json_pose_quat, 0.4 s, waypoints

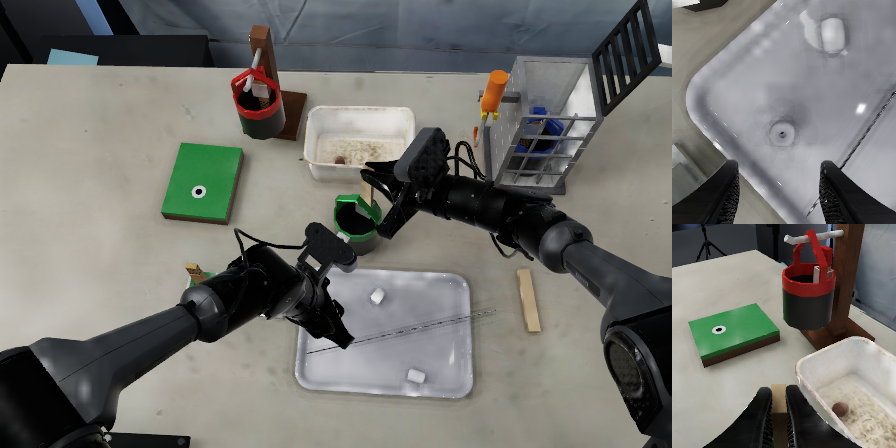R 411 -6 172, 47 81 -34, 86 -50 0, 7. L 246 65 71, 18 -17 -97, -68 -73 0, 43. Camera -3 4 850, 44 5 -90, 5 -100 -3
{"right": {"position": [0.411, -0.006, 0.172], "rotation": [0.285, -0.711, -0.408, -0.497], "gripper": 0.007}, "left": {"position": [0.246, 0.065, 0.071], "rotation": [0.046, 0.924, -0.361, 0.118], "gripper": 0.043}}

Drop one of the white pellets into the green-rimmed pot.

{"right": {"rotation": [0.285, -0.710, -0.409, -0.497], "gripper": 0.000}, "left": {"position": [0.257, 0.053, 0.020], "rotation": [0.049, 0.922, -0.366, 0.121], "gripper": 0.044}}
